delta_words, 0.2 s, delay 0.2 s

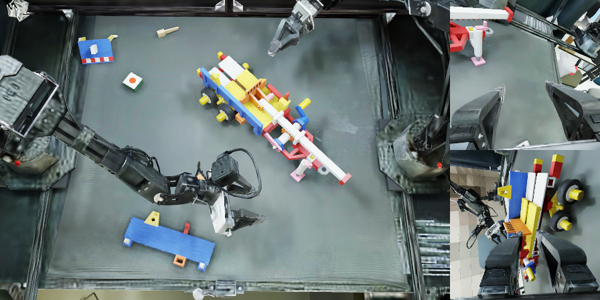R 117 861 583, -74 35 -58, 17 92 34, 19. L 75 893 211, 92 39 -4, 12 -38 -92, 59. Camera 993, 0 93 35, 100 0 0

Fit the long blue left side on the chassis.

R right 0 open 1 L left 15 up 21 near 54 tipnear 3 cw 12 tipleft 6 open 1
